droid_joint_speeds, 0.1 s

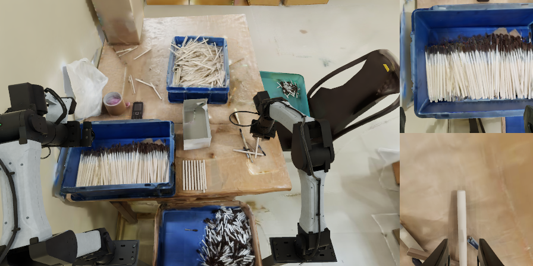R joints 10 133 102 -55 2 26, 450 -254 41, 7 -3 -100, -27 -96 1, 25. L joints 13 76 98 -84 6 11, 270 376 355, 48 0 -88, 2 -100 1, 98. Camera -112 26 950, 55 -2 -84, -2 -100 1

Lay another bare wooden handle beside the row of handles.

[0.00, 0.04, -0.07, 0.11, 0.00, 0.01, 0.75, 0.00, 0.00, 0.00, 0.00, 0.00, 0.00, 0.00]
